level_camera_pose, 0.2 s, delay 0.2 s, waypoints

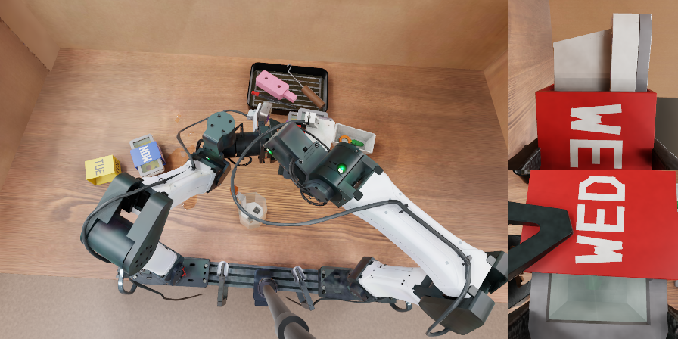R 125 594 262, 12 82 56, 98 -1 -18, 70. L 106 612 316, 99 1 10, 1 -100 1, 55. Camera 858, 1 93 37, 100 -1 0
R531648315512582556598499482070 L527653329599501510501400501055

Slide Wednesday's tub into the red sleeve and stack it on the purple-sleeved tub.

R532648316510583555599499484030 L527653330599502515501400501015
